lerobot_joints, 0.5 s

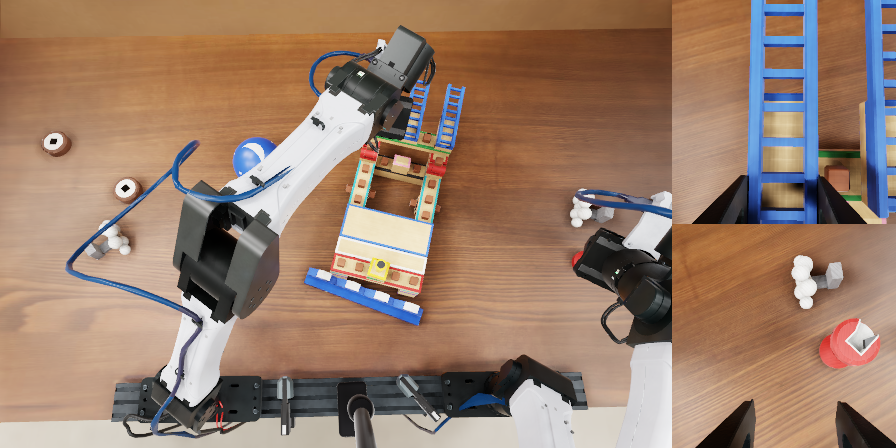R joints -30 49 47 -53 -2 -2, 202 -363 192, 50 -27 -83, -47 -88 0, 41. L joints -37 130 118 -51 -12 -19, 461 -52 142, 48 -12 -87, -26 -97 -1, 31. Camera 61 29 780, 30 -1 -95, -2 -100 0
{"right_j1.pos": -30.4, "right_j2.pos": 49.3, "right_j3.pos": 47.1, "right_j4.pos": -53.4, "right_j5.pos": -1.9, "right_j6.pos": -2.1, "right_grip.pos": 44, "left_j1.pos": -36.7, "left_j2.pos": 130.4, "left_j3.pos": 118.0, "left_j4.pos": -50.6, "left_j5.pos": -11.7, "left_j6.pos": -18.7, "left_grip.pos": 34}

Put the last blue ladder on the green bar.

{"right_j1.pos": -30.4, "right_j2.pos": 49.3, "right_j3.pos": 47.1, "right_j4.pos": -53.4, "right_j5.pos": -1.9, "right_j6.pos": -2.1, "right_grip.pos": 43, "left_j1.pos": -36.8, "left_j2.pos": 129.6, "left_j3.pos": 115.3, "left_j4.pos": -48.3, "left_j5.pos": -11.6, "left_j6.pos": -18.7, "left_grip.pos": 0}
